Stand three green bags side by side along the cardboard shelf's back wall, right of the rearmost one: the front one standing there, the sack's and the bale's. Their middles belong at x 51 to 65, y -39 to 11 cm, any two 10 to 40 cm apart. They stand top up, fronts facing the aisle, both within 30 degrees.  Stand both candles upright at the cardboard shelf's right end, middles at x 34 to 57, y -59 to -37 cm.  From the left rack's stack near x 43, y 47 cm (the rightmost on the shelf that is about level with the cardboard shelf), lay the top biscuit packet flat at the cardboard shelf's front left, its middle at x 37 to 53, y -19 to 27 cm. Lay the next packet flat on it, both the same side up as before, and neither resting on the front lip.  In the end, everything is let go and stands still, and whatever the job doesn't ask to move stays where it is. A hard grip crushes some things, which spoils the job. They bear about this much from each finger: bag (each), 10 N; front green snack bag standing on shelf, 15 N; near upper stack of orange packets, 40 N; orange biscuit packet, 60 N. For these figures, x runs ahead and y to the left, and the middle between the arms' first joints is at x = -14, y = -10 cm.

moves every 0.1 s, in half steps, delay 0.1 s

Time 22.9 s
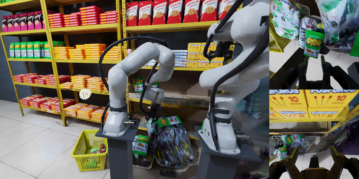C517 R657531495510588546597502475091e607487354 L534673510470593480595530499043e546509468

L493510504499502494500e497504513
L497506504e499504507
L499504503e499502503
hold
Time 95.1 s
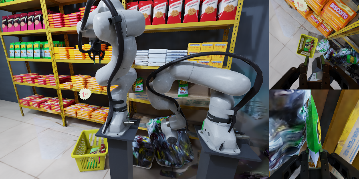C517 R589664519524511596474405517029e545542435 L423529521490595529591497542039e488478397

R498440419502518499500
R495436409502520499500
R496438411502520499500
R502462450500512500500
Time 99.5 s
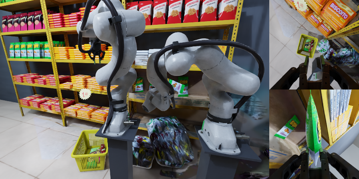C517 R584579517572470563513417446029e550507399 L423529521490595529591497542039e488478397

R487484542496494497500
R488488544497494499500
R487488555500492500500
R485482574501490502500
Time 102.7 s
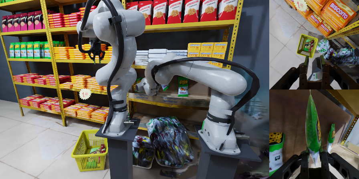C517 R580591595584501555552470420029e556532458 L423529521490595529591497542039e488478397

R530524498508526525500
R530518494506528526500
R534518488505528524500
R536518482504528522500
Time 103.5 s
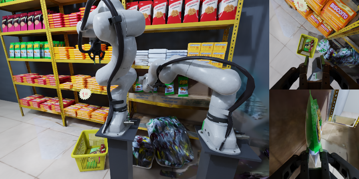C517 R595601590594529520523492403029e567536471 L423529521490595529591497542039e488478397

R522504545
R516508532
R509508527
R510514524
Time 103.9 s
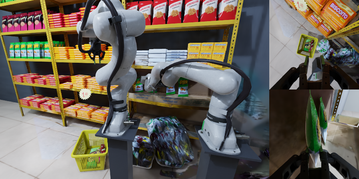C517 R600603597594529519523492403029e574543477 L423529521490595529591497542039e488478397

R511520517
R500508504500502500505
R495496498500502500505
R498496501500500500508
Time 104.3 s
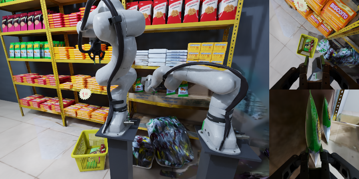C517 R601606600594529519522492403032e579550480 L423529521490595529591497542039e488478397

R502496504
R489494510500494500500
R481492516500490500500
R476494519500488500500
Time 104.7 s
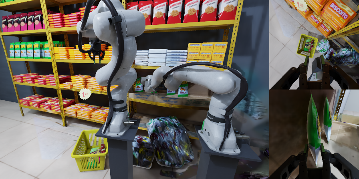C517 R599605602593529522526492404039e579551480 L423529521490595529591497542039e488478397

R477494516500488500500
R472496512500492500500
R468496503500496500500e509516504
R460498491
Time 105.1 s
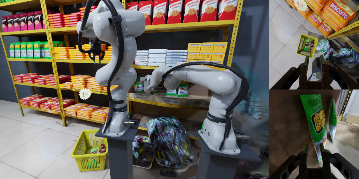C517 R594605604591530528531492405039e577550479 L423529521490595529591497542039e488478397

R459498485
R459496462
R463498449
R472496444e429406452
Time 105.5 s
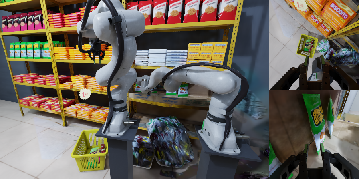C517 R585605599591530528532492406039e576552478 L423529521490595529591497542039e488478397

R486496467
R499500485
R500504487
R485498474
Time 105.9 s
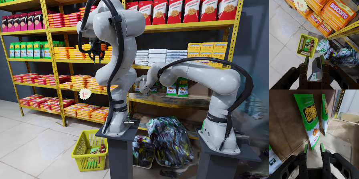C517 R582605592591530528532492405039e567541472 L423529521490595529591497542039e488478397

R483494475
R496498484
R499500489
R494498487
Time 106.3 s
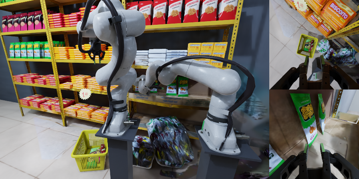C517 R579605588591530528531492405039e564537469 L423529521490595529591497542039e488478397

R491496487
R494498487
R499500494
hold
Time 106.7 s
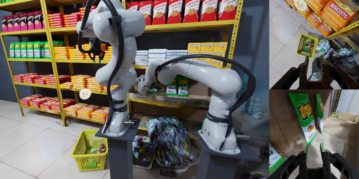C517 R578605585591529528531492405039e563536468 L423529521490595529591497542039e488478397

hold
hold
hold
hold
hold
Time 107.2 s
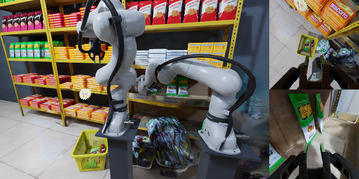C517 R578605585591529528532492406039e563535467 L423529521490595529591497542039e488478397

hold
R488492472
R478484446
R474480439
R478484442
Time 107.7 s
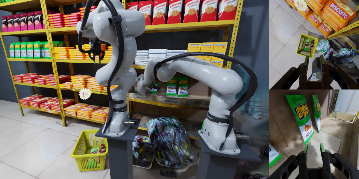C517 R574602577591530528532492406039e560529462 L423529521490595529591497542039e488478397

R486488445
R483486448
R478482442
R481482443
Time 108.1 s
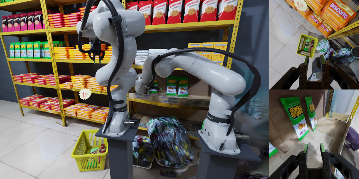C517 R570600567591530528532492406039e556521455 L423529521490595529591497542039e488478397

R483486448
R480484445
R482484446
R483484448
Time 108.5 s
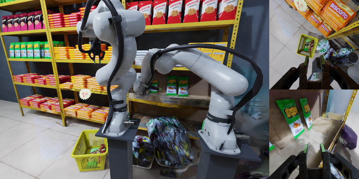C517 R566597556591530528532492406039e555515448 L423529521490595529591497542039e488478397

R491490469
R496494478
R495494480
R488490472
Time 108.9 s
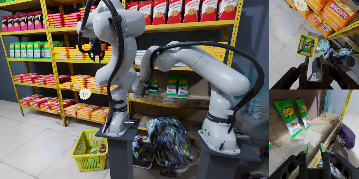C517 R563595549591529528532492406039e554511443 L423529521490595529591497542039e488478397

R492492475
R497496481
R498498487
R496494487
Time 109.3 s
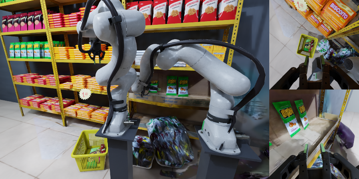C517 R562594545591529529532492406039e554509441 L423529521490595529591497542039e488478397

R495494485
R496496484
R496498488
R499500494
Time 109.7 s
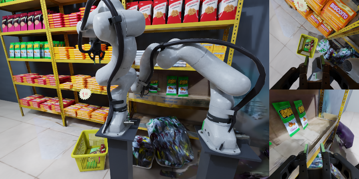C517 R560593542591529529532492406039e554508439 L423529521490595529591497542039e488478397

R502500499
hold
hold
hold
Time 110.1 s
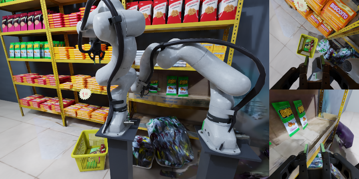C517 R561593542591529528532492406039e554507439 L423529521490595529591497542039e488478397

hold
R496498500498498501500e501498497
R488500504491494504500e505488497
R479500506481486512500e515472499
R470500511472480516500e525456501
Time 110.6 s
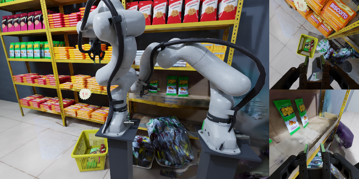C517 R558593542590533530535488407039e555506439 L423529521490595529591497542039e488478397

R461496511468474520500e534446501
R449492514466468521500e538444501
R438484511465460524500e546438497
R428472509464454527500e554432496
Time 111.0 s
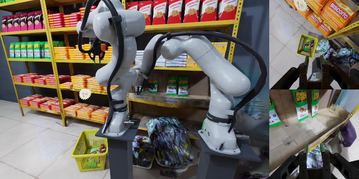C517 R548592545576554537557474422039e562495439 L423529521490595529591497542039e488478397

R420462506467448528500e562432494
R417450503472444525500e565436492
R415440495478442524500e566440489
R418428492484442521500e569444486
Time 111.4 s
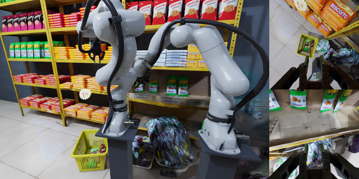C517 R529582546546575547587473458039e574482437 L423529521490595529591497542039e488478397

R423420489488442521500e571448485
R429416488494444519500e566456485
R438418484499448516500e561464483
R450424480503456514500e554470482
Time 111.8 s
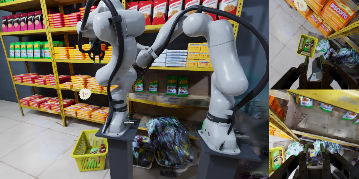C517 R510561543509583555599486504039e589471433 L423529521490595529591497542039e488478397

R462436481505464511500e544478485
R473452487505474506500e533484490
R485472492504486503500e518492496
R495492498e506498499
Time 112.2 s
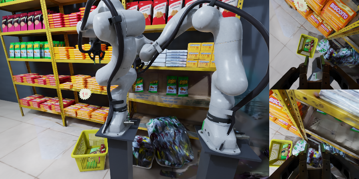C517 R504550540493582557597491523039e596467431 L423529521490595529591497542039e488478397

hold
hold
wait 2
R491468504503484505508
R482436504504470512508
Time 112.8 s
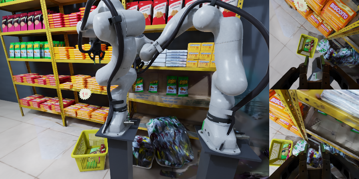C517 R503550540492581558596492526040e597466430 L423529521490595529591497542039e488478397

R488418508504466516512
R494424510504468513507
R492428515507468514512
R498424519507468514508
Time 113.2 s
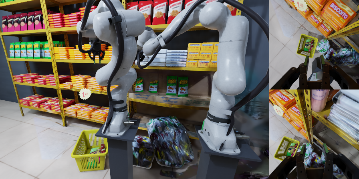C517 R500531543467576557586500550056e605464428 L423529521490595529591497542039e488478397

R505420520510468515513
R509418522512470516507
R512418525515472517512
R519418529517474516507
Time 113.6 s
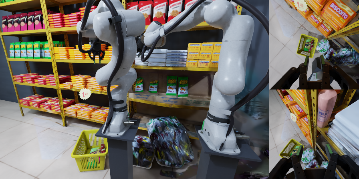C517 R502513548447565554573503568069e611463427 L423529521490595529591497542039e488478397

R527416540520476517508
R527418545521478516500
R516450532514486511500
R500484509504494504500
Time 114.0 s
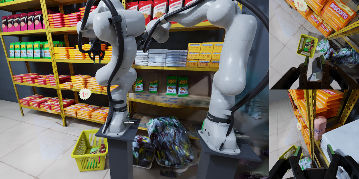C517 R508498556434553554564500577077e613462427 L423529521490595529591497542039e488478397

R491506496
R497502499
hold
hold
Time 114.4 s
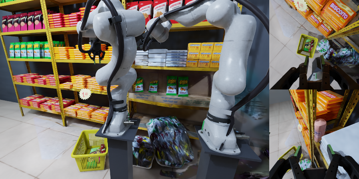C517 R507498556433551554563500578077e612462427 L423529521490595529591497542039e488478397

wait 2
R490504525498498501500
R480510554497496499500
R477508558
R474508555500498500500
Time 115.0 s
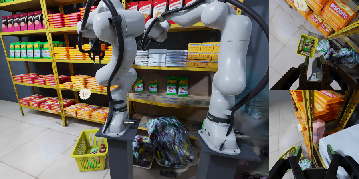C517 R506499563433553552561500579077e607464430 L423529521490595529591497542039e488478397

R474506555500496500500
R479506553
R475508539
R471506523
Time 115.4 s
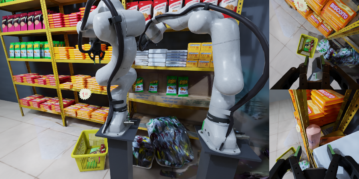C517 R500501573432553551560500580077e596469438 L423529521490595529591497542039e488478397

R469510527
R469516531
R464512527
R464516527
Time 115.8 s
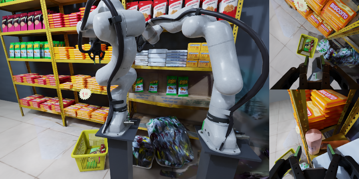C517 R495504578432553551560500580077e591473442 L423529521490595529591497542039e488478397

R471512523500498500495
R476506519500498500495
R489500510501500502485
R496498504501500502490
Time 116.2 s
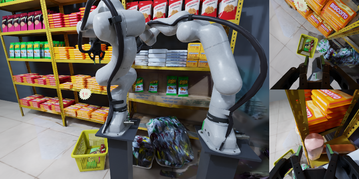C517 R489506582432553551560499580071e586477446 L423529521490595529591497542039e488478397

R498500501500500500480
R500500500498500501489
R501496502498500501484
R501492502500500500490
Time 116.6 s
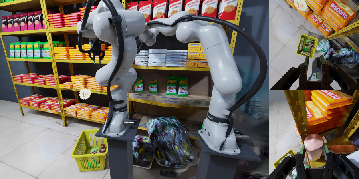C517 R489506582432553551560500580055e586477446 L423529521490595529591497542039e488478397

R512490492500500500490
R523490484501500502490
R514492455
R495496436
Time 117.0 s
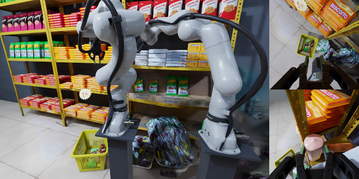C517 R492505579432553550560500580055e588475444 L423529521490595529591497542039e488478397

R484498445
R490498453
R496496455
R489494445
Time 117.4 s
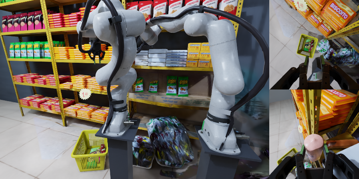C517 R490505568432553550559500581055e593471438 L423529521490595529591497542039e488478397

R494496470
R499498485
R497496481
R493494472
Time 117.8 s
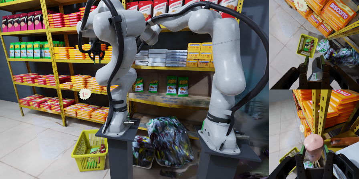C517 R488505561432553550559500580055e596468434 L423529521490595529591497542039e488478397

R496496478
R500496487
R497494486
R496494484
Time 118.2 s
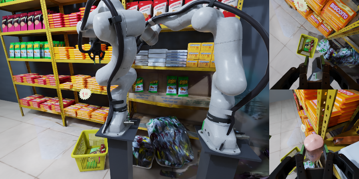C517 R487504557432553550559500581055e597467432 L423529521490595529591497542039e488478397

R498496487
R499496489
R499496494
R499496498
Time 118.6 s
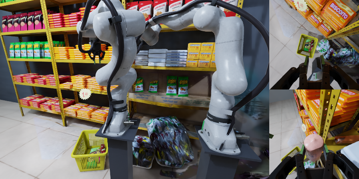C517 R487504554432553550559500581055e599466431 L423529521490595529591497542039e488478397

R501496502
R501494502
R500494500
R500494500
hold
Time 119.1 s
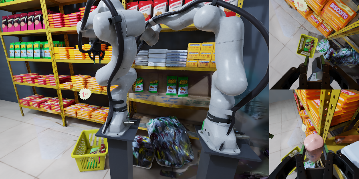C517 R487504554432553550559500580055e599466431 L423529521490595529591497542039e488478397

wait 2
Re500500500
R501500497498500501490e503500501
R504498494495502503490e506498499
R506498490490502503490e513496498
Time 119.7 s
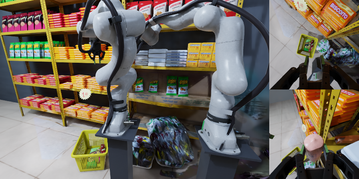C517 R487504554432553550560502580055e600466431 L423529521490595529591497542039e488478397

R506498486488504504490e516494496
R507496483487504506490e520494495
R509496478487506506490e523492493
R512492474485506505490e526492489
